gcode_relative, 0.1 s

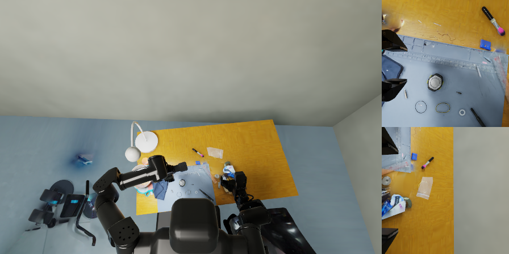R 353 -233 237, 78 11 -62, 14 -99 -1, 107. L 362 126 115, 9 -14 -99, -95 -30 -4, 45. Camera 75 17 1391, 45 -1 -89, 2 -100 2

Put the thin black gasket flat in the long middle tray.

T2 G91 G1 X1.3 Y1.2 Z-0.8 A0.9 B0.2 C-0.9 S44.8
